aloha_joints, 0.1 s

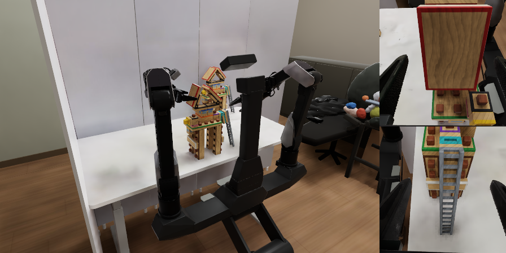R joints 8 81 -46 17 67 -53, 209 -148 220, 8 95 -31, 100 -8 0, 82. L joints -16 92 -78 33 -71 49, 246 101 308, -7 -97 -22, -100 7 -1, 95. Camera -638 602 613, 79 -45 -41, -49 -87 0
[-0.277, 1.600, -1.364, 0.571, -1.246, 0.847, 0.96, 0.142, 1.413, -0.796, 0.290, 1.173, -0.933, 0.84]

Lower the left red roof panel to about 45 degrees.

[-0.305, 1.585, -1.276, 0.451, -1.220, 0.788, 0.97, 0.142, 1.413, -0.796, 0.290, 1.173, -0.933, 0.86]
